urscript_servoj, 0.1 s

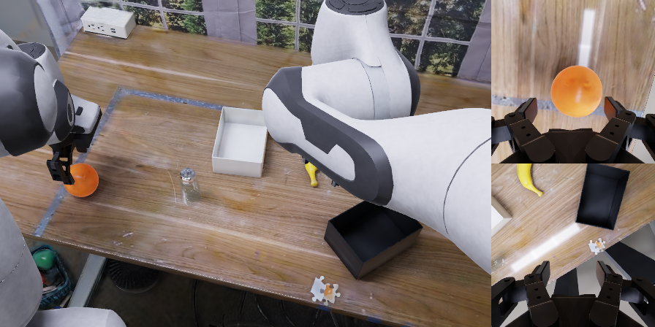R joints 34 -17 -10 -136 -3 118 15, 413 -69 300, -1 -1 -100, -55 -83 1, 57. L joints 20 13 5 -138 -2 151 66, 452 463 84, 0 0 -100, -99 -10 0, 81. Camera -115 -61 1003, 58 14 -80, 23 -97 0
servoj([0.5878, -0.2916, -0.1676, -2.3668, -0.0570, 2.0649, 0.2583]) # right
rq_move(84) # right
servoj([0.3543, 0.2340, 0.0864, -2.4004, -0.0381, 2.6321, 1.1512]) # left
rq_move(12) # left

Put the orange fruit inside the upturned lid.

servoj([0.5886, -0.2900, -0.1678, -2.3642, -0.0551, 2.0646, 0.2567]) # right
servoj([0.3640, 0.3049, 0.0742, -2.4073, -0.0634, 2.7088, 1.1736]) # left
